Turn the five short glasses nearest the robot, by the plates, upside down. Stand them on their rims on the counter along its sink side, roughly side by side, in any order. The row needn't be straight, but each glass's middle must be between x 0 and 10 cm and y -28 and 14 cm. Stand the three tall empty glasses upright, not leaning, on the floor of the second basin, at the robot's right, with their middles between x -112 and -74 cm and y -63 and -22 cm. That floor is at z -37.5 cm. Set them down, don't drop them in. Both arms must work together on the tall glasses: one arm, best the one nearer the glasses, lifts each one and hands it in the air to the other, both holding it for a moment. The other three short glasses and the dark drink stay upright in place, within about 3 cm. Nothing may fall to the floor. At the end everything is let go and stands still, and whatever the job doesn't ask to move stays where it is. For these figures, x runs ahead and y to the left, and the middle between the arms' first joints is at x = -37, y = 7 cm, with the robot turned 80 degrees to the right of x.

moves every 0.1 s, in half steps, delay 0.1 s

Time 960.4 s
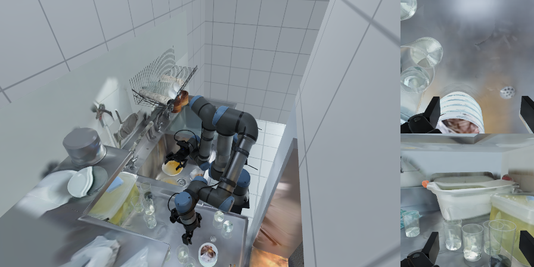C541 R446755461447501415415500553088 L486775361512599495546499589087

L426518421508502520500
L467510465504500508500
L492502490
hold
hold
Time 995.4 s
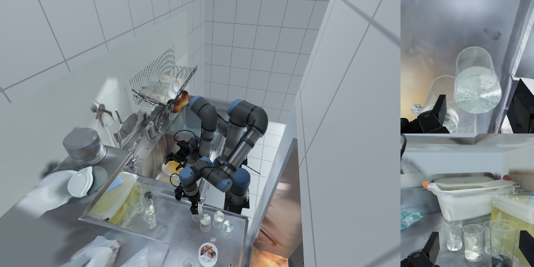C541 R446755461447500415415501553088 L493781406518598498513500599075

L498478500500500502512
L498490498
hold
hold
L494500490500496502500
L479504468498486510500
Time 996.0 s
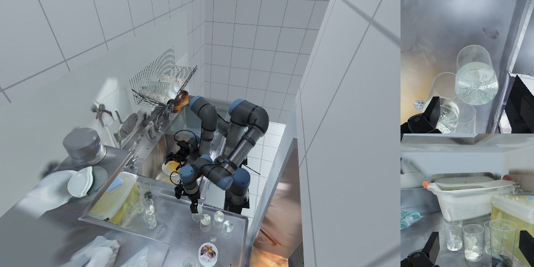C541 R446755461447500415415501553088 L493778407518598498513500599087

L459510433496470520500
L442512397491456532500
L439512365489448540500
L443508339487442546500
L458502319487440548500
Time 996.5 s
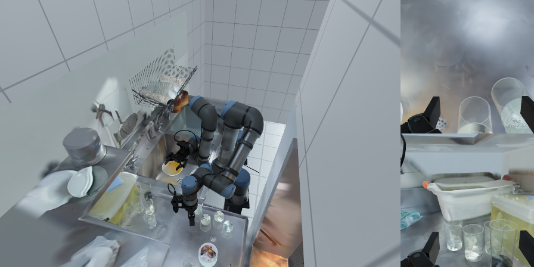C541 R446755461447500415415501553088 L483780386497600494483505598087

L474496311485440548500
L494490314483444546500
L511486328483452542500
L523482352485460534500
L526484388487470526500
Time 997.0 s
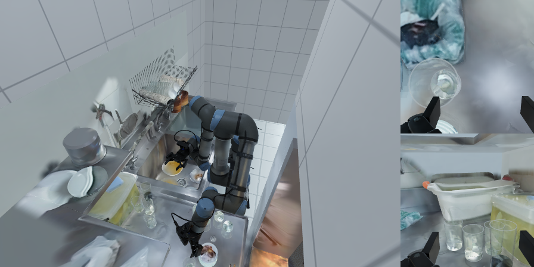C541 R446755461447500415415501553088 L480778345469591474442503581087

L519490430492480516500
L509496470496492508500
L502502494
hold
hold
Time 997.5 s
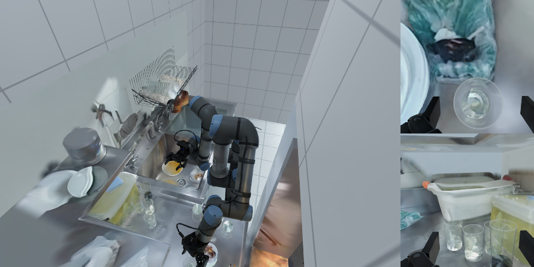C541 R446755461447500415415501553088 L483776333463587466433500574087

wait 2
L498510500
L496520498
L494528496
L494528496
L496518498
L496516500
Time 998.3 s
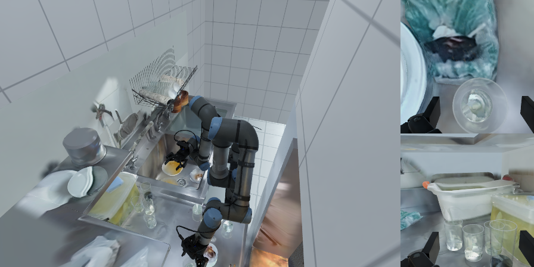C541 R446755461447500415415501553088 L482781332463587466433500574087

L496518500
L496518500
L496516498
L496516498
L496518498502500500500
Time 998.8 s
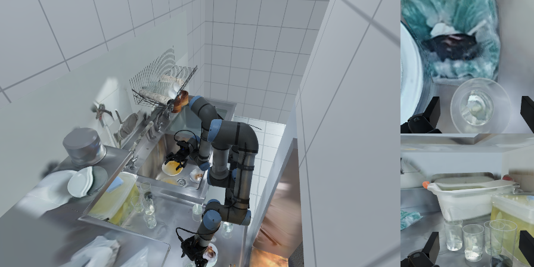C541 R446755461447500415415501553088 L481784332463587466433500574087

L496512500
L498506500502500500460
L498502500500500500460
L498500498500500500460
L498500498500500500460
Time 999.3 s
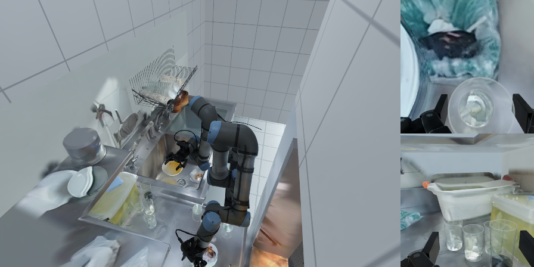C541 R446755461447500415415501553088 L481787332463587467433500574070

L498500500500500500460
L498500500500500500460
L500488500500500500460
L500476500
L500466500
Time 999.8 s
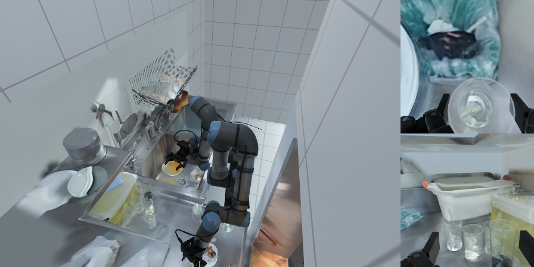C541 R446755461447500415415501553088 L481786332463587467433499574068

L500464498
L500476498
L500488496
L500496498
L500496498
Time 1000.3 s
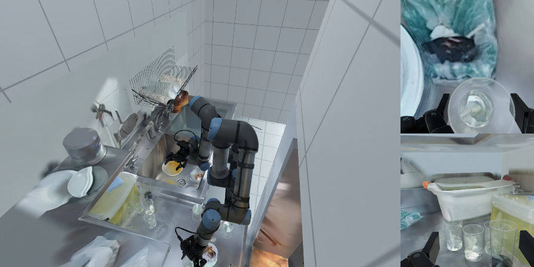C541 R446755461447500415415501553088 L481781332463587467433499574068

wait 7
L484494516500506500490
L443474561500522500490
L391448628500544500490
L362426693500562500490
L361418741500572500490
